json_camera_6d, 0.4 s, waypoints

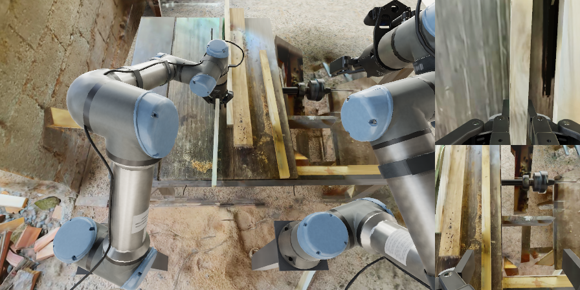R 349 -188 666, 0 -2 100, 100 0 0, 87. L 0 -171 1107, 0 48 88, 100 2 0, 18. Camera 919, 1 -47 -88
{"right": {"position": [0.349, -0.188, 0.666], "rotation": [-0.002, -1.000, -0.019, 1.000, -0.002, -0.001], "gripper": 0.087}, "left": {"position": [0.000, -0.171, 1.107], "rotation": [0.017, -0.877, 0.480, 1.000, 0.017, -0.004], "gripper": 0.018}}

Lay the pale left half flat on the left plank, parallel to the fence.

{"right": {"position": [0.349, -0.188, 0.666], "rotation": [-0.002, -1.000, -0.019, 1.000, -0.002, -0.001], "gripper": 0.087}, "left": {"position": [-0.019, -0.188, 1.079], "rotation": [0.021, -0.878, 0.478, 1.000, 0.020, -0.007], "gripper": 0.000}}
